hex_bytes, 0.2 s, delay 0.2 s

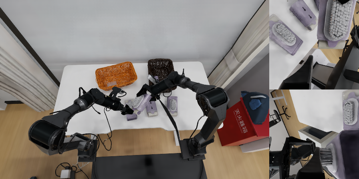R 53 791 401, -77 60 -21, 64 76 -14, 66. L -38 777 321, 69 72 1, 60 -57 -56, 91. Camera 1014, 1 87 50, 100 -1 0

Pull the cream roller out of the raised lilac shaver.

800800800800800800C0C8187EC8867CE8237F7158
